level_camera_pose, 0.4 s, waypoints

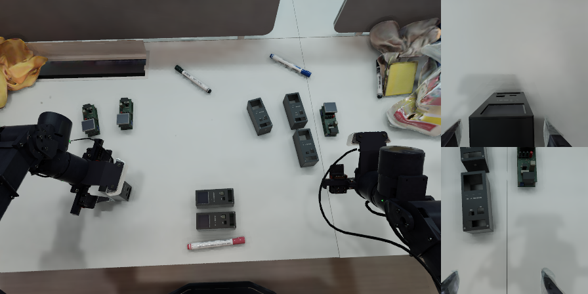R 292 615 195, -1 82 58, 100 -1 4, 61. L -256 673 174, 42 91 -5, -17 3 -99, 62. Camera 756, 1 93 38, 100 -1 0
R573654299499582558600499504061 L436668294542591495483503401062

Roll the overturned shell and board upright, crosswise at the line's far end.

R573654299499582558600499504062 L437669293483599503486500401063
